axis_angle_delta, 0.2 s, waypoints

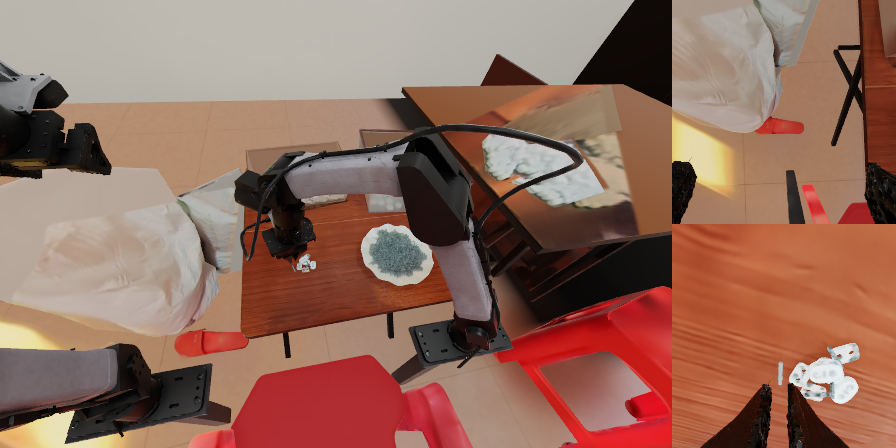R 238 35 43, -1 1 -100, 31 -95 -1, 12. L 273 348 306, 44 -2 -90, -3 -100 1, 94. Camera -104 28 577, 62 -17 -77, -19 -98 7

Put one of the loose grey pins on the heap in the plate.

right position: -0.6 0.5 0.8; rotation: 0.69 -0.48 -0.53 2.7; gripper: 1.2
left position: 0.0 0.0 0.0
